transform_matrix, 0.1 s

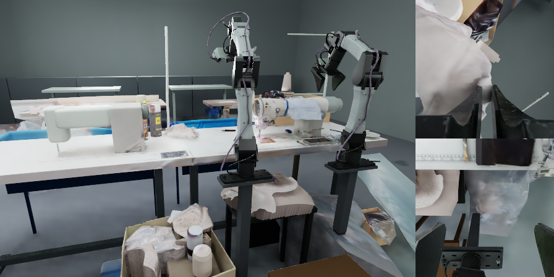R 275 -294 318, 49 0 -87, 2 -100 1, 87. L 446 109 454, 81 -25 -53, 57 11 82, 9. Camera -827 626 438, 92 -25 -29, -26 -97 0
right matrix: 0.873 0.020 0.488 0.275 0.025 -1.000 -0.003 -0.294 0.487 0.015 -0.873 0.318; gripper: 0.087
left matrix: 0.141 0.567 0.812 0.446 0.963 0.113 -0.246 0.109 -0.231 0.816 -0.530 0.454; gripper: 0.009

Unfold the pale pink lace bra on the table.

left gripper: 0.000
